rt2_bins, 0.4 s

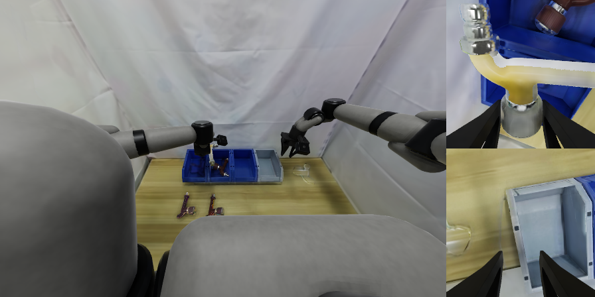R 468 -232 156, -20 14 -97, 17 98 11, 35. L 496 160 148, 26 13 -96, -95 -16 -28, 37. Base. Camera 66 58 617, 69 0 -72, -1 -100 -1

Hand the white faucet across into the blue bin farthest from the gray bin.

0 134 125 122 115 119 142 154 131 140 125 137 138 144 255 128 128 128
